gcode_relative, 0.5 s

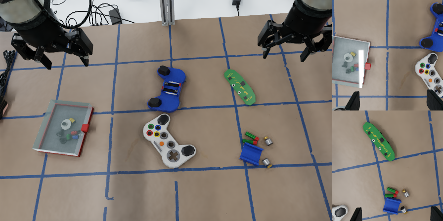R 526 -292 335, -3 0 -100, -20 -98 1, 88. L 507 236 383, 3 0 -100, 2 -100 0, 87. Camera 171 -12 823, 42 4 -91, -3 -100 -6

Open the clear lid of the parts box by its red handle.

T2 G91 G1 X17.4 Y27.6 Z-109.0 A14.8 B2.4 C-0.7 S87.2
